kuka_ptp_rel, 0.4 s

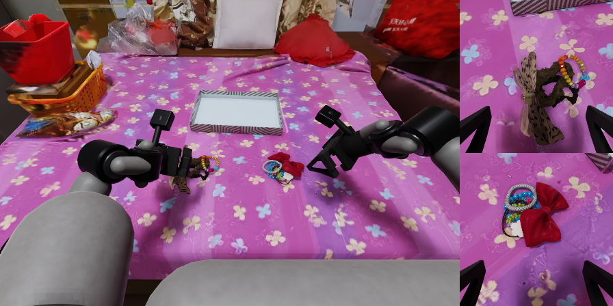R joints 5 58 5 -145 27 67 -37, 468 -173 118, 39 45 -80, 76 -65 0, 89. L joints 17 42 14 -149 59 69 20, 468 211 119, 70 -17 -69, -25 -97 -1, 89. Torso joints 354. Base. Camera 63 59 556, 69 1 -72, 0 -100 -1

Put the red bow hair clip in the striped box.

R: GRIP(89.0)
SET_base({forward 19.2, left -1.8, turn_left 0.05})
